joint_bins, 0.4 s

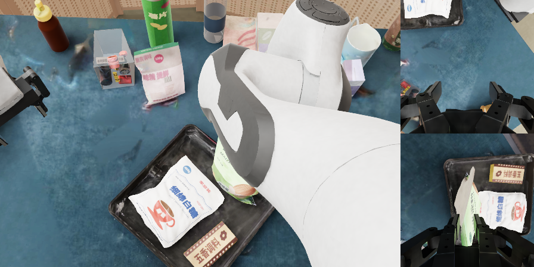R joints -24 -25 45 -155 36 124 82, 322 -93 180, -16 16 -97, -71 67 23, 22. L joints 1 -45 9 -160 7 115 92, 300 308 282, -1 1 -100, -74 68 1, 70. Camera 41 -11 853, 41 2 -91, 5 -100 0

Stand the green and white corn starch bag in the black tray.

127 133 131 127 128 135 128 0 128 128 128 128 128 128 128 210
